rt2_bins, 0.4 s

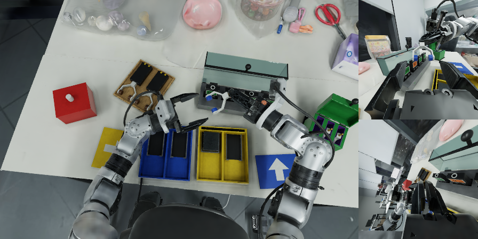R 378 -76 159, 61 75 -25, 31 -51 -80, 4. L 343 1 121, 45 -88 14, -89 -46 -5, 67. Camera 94 17 692, 34 5 -94, 15 -99 0

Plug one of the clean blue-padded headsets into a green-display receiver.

0 128 128 128 128 128 128 255 132 119 127 126 126 130 52
